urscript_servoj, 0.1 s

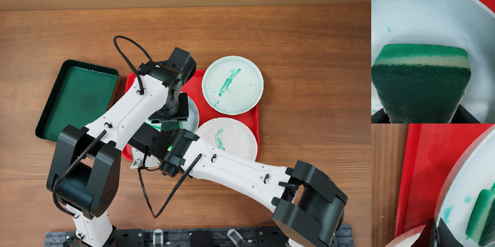R joints 61 107 77 -47 14 -43, 234 72 100, 33 7 -94, 93 17 33, 4. L joints -29 110 83 -60 0 -31, 326 75 95, 4 -3 -100, 5 -100 3, 45. Camera 32 30 898, 32 0 -95, -1 -100 -1
servoj([1.0594, 1.8639, 1.3500, -0.8204, 0.2475, -0.7469]) # right
rq_move(245) # right
servoj([-0.5076, 1.9243, 1.4478, -1.0438, 0.0037, -0.5357]) # left
rq_move(132) # left

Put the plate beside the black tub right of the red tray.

servoj([1.0502, 1.8624, 1.3563, -0.8354, 0.2694, -0.7430]) # right
rq_move(255) # right
servoj([-0.4460, 1.9997, 1.4574, -1.0504, -0.0044, -0.4573]) # left
rq_move(255) # left
